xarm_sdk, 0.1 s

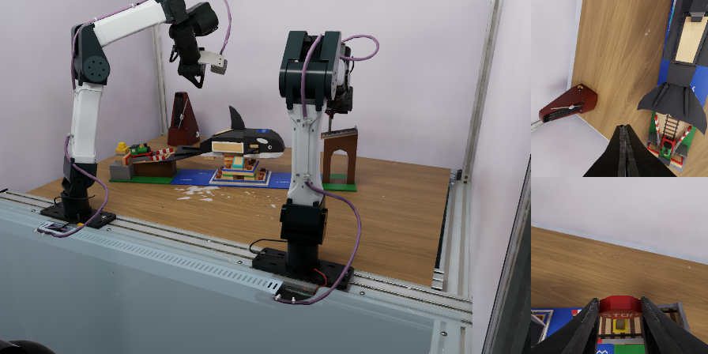R 464 -217 232, 84 27 -48, 31 -95 -1, 32. L 375 159 286, 51 9 -86, -80 -33 -50, 0. Camera -722 -550 503, 85 38 -37, 41 -91 0
right.set_servo_cartesian([463.7, -216.7, 232.3, -179.2, -61.6, 17.3])
right.set_gripper_position(303)
left.set_servo_cartesian([375.3, 159.3, 285.9, -149.5, -5.7, -70.5])
left.set_gripper_position(0)

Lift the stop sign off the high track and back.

right.set_servo_cartesian([461.1, -217.1, 232.1, -180.0, -61.2, 18.0])
right.set_gripper_position(435)
